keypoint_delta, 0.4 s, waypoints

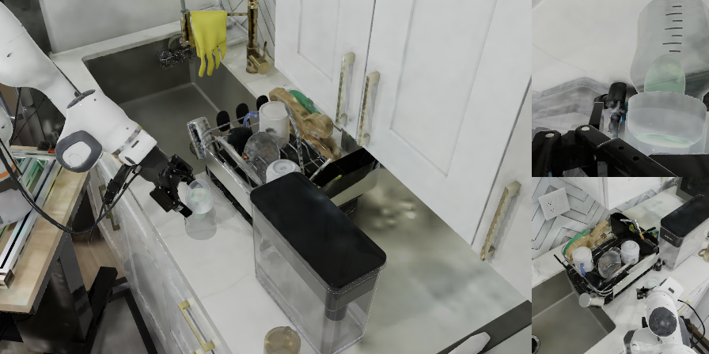R -152 1003 992, 69 69 -21, 17 13 98, 85. Camera 1106, 1 68 73, 100 -1 0

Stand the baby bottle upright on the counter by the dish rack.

R461452507510500510496500512
